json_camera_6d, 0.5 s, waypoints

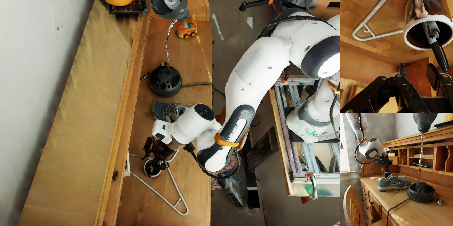R -92 195 927, -59 58 56, 48 81 -33, 32. Camera 1052, -2 -44 -90
{"arm": {"position": [-0.092, 0.195, 0.927], "rotation": [0.646, -0.071, 0.760, 0.479, 0.813, -0.331], "gripper": 0.032}}

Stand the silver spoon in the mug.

{"arm": {"position": [-0.050, 0.125, 0.888], "rotation": [0.716, -0.163, 0.678, 0.501, 0.797, -0.338], "gripper": 0.032}}
